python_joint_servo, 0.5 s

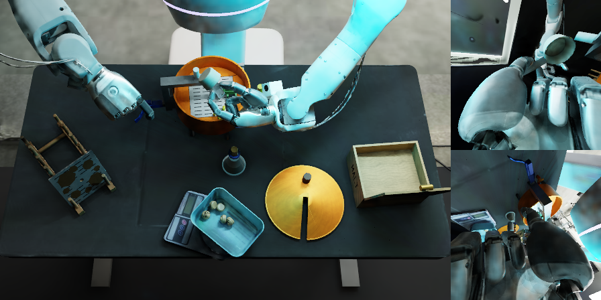R joints 118 -71 -34 110 -94 16 15, 393 -189 206, -12 22 -97, -86 -50 0, 35, tips -49 -75 199, -46 -121 201, -24 -78 97, -3 -79 92, 16 -86 82. L joints 72 -40 -11 80 -5 42 22, 373 1 258, -49 -68 55, 41 -73 -54, 17, tips -42 84 192, -42 111 192, -24 80 99, -4 81 93, 15 86 83. Camera 988 7 1223, -43 1 -91, 2 100 0
right.servo_j([2.060, -1.244, -0.588, 1.913, -1.636, 0.275, 0.265])
right.gripper.move(0.035)
right.move_thumb(-0.049, -0.075, 0.199)
right.move_index(-0.046, -0.121, 0.201)
right.move_middle(-0.024, -0.078, 0.097)
right.move_ring(-0.003, -0.079, 0.092)
right.move_little(0.016, -0.086, 0.082)
left.servo_j([1.255, -0.698, -0.198, 1.403, -0.096, 0.724, 0.387])
left.gripper.move(0.017)
left.move_thumb(-0.042, 0.084, 0.192)
left.move_index(-0.042, 0.111, 0.192)
left.move_middle(-0.024, 0.080, 0.099)
left.move_ring(-0.004, 0.081, 0.093)
left.move_little(0.015, 0.086, 0.083)

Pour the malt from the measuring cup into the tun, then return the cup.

right.gripper.move(0.036)
left.servo_j([1.211, -0.697, -0.186, 1.398, -0.094, 0.724, 0.452])
left.gripper.move(0.000)
